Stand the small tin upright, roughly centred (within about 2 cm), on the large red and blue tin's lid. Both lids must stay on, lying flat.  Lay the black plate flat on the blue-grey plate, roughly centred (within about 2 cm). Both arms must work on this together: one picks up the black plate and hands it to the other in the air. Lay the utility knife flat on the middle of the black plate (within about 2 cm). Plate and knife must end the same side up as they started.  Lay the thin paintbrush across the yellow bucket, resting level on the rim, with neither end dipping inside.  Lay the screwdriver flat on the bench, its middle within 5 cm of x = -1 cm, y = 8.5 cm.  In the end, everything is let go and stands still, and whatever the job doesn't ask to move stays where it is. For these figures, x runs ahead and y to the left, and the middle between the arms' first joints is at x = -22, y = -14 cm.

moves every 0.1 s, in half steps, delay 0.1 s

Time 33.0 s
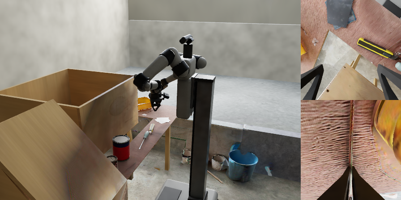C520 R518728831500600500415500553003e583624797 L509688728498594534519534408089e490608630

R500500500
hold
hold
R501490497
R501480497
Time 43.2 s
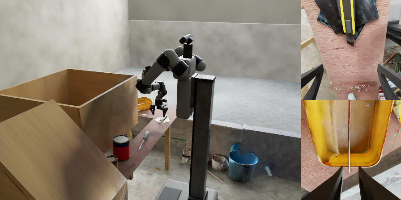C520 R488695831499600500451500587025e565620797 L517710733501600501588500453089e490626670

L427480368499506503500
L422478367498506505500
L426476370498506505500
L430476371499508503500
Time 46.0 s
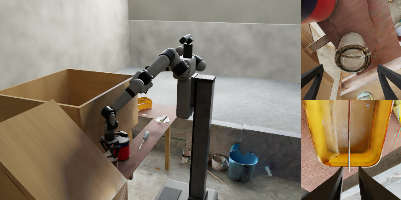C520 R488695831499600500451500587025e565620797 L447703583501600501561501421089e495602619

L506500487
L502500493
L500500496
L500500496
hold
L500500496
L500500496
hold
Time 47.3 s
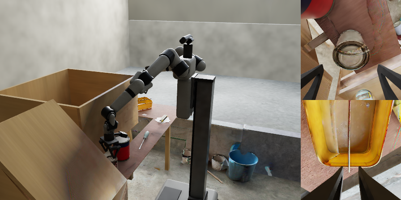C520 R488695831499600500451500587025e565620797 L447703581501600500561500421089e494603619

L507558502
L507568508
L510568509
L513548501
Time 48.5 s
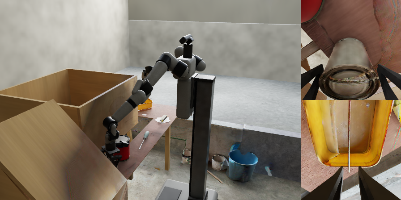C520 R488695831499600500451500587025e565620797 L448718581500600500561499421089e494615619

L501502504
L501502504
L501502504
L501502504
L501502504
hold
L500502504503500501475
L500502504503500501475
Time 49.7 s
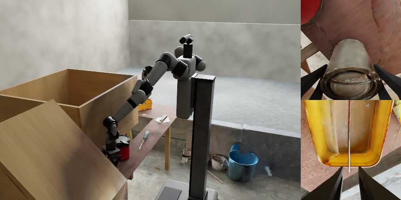C520 R488695831499600500451500587025e565620797 L448718581501600500561499421074e494615619

L501490502
L499482498
L493458498
L484436502
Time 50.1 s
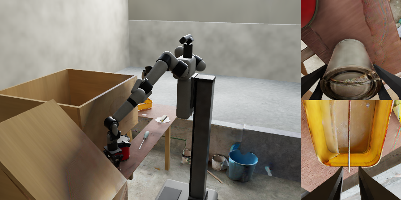C520 R488695831499600500451500587025e565620797 L452717581504600499560497420074e494613620

L475410501500498506490
L473394502501498508490
L483380505500498506490
L492376512498498507490
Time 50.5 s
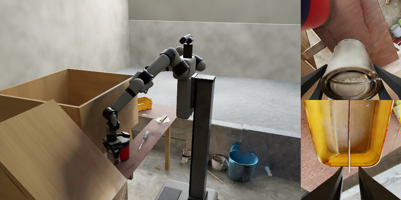C520 R488695831499600500451500587025e565620797 L451702583504600501560498420074e497599619

L504390548498498505490
L510402580500496506490
L518426611502498506490
L519444619500498506490
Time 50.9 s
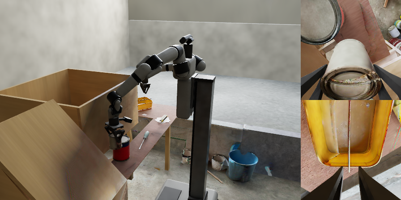C520 R488695831499600500451500587025e565620797 L454684595503600499560498420074e509578612

L521480608
L517508592
L509528546
L504534511
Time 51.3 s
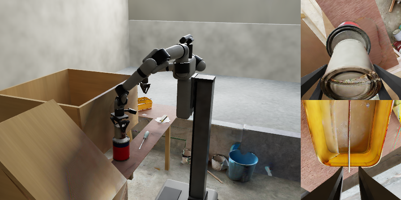C520 R488695831499600500451500587025e565620797 L459682616501600500560499420074e517570609

L495524493
L497514497
L496506501
L494502500
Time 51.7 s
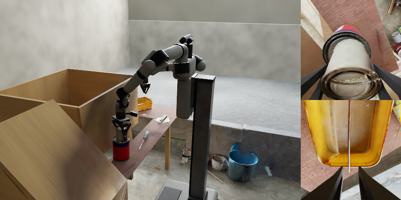C520 R488695831499600500451500587025e565620797 L460686616502600500561498421074e515571610

L496500500
L494500500
hold
hold
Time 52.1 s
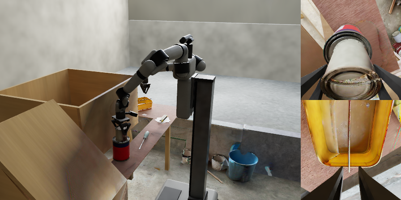C520 R488695831499600500451500587025e565620797 L460686616502600500561499421074e515571610

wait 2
L497500499500500500517
L499500498500500500517
L502468499500500500514
L503434501
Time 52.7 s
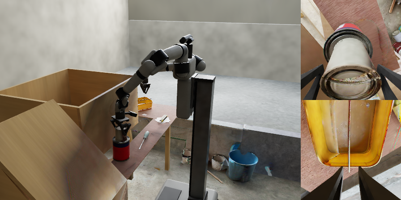C520 R488695831499600500451500587025e565620797 L459685616501600499561499421089e516571610

L501412502
L501414502
L501448504
L500478506
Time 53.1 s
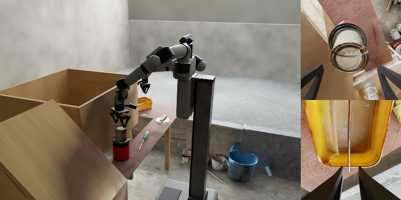C520 R488695831499600500451500587025e565620797 L458671615500600498561499421089e523566608

L505496507
L508500505
L510502503
L510502503
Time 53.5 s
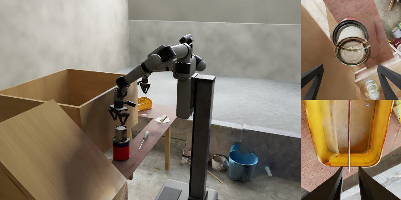C520 R488695831499600500451500587025e565620797 L456669615499600498561500421089e524566608

L508500503
L508500503
L508502503
L510502503
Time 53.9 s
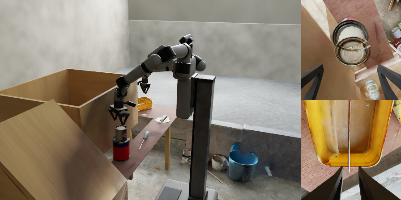C520 R488695831499600500451500587025e565620797 L457669615499600499561500421089e524566608

L510502503
L508500503
L508500503
L510502503
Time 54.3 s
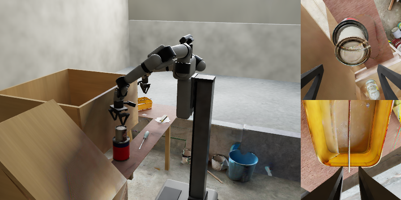C520 R488695831499600500451500587025e565620797 L457669615499600499561500421089e524566608

L510502503
L508500503
L508500503
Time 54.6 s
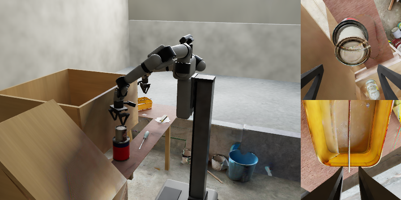C520 R488695831499600500451500587025e565620797 L457669615499600499561500421089e524566608

L510502503
L510502503
L508500503
L508500503
L508502503
L508502503
done
